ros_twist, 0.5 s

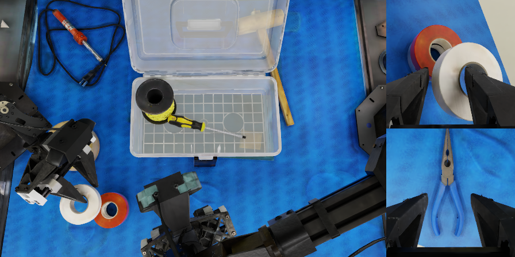R -200 24 100, 23 10 -97, 39 -92 0, 40. L -140 214 107, -59 -45 -67, -80 36 47, 29. Camera -138 10 678, 20 0 -98, 1 -100 0

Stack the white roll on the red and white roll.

right_twist: {linear: {x: 0.003, y: 0.007, z: -0.063}, angular: {x: 0.00, y: 0.00, z: 0.00}}
right_gripper: {position: 0.040}
left_twist: {linear: {x: -0.017, y: -0.054, z: -0.022}, angular: {x: 0.00, y: 0.00, z: 0.00}}
left_gripper: {position: 0.000}
